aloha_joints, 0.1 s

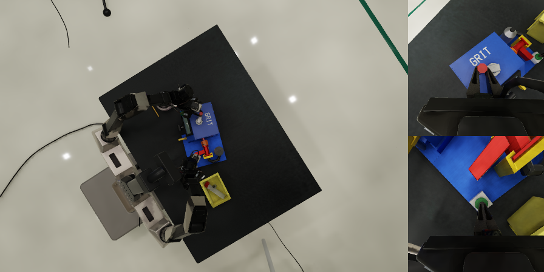R joints 54 99 -64 15 -31 9, 278 -71 45, 28 18 -94, 54 -84 -1, 0. L joints -15 96 -87 15 -31 34, 464 146 158, 41 -65 -64, -84 -54 2, 18. Camera 382 -31 1459, 3 5 -100, 85 -52 0
[-0.259, 1.670, -1.518, 0.253, -0.537, 0.599, 0.18, 0.945, 1.726, -1.111, 0.267, -0.541, 0.156, 0.00]

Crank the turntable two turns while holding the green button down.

[-0.280, 1.687, -1.532, 0.236, -0.503, 0.597, 0.00, 0.939, 1.738, -1.114, 0.280, -0.538, 0.154, 0.00]
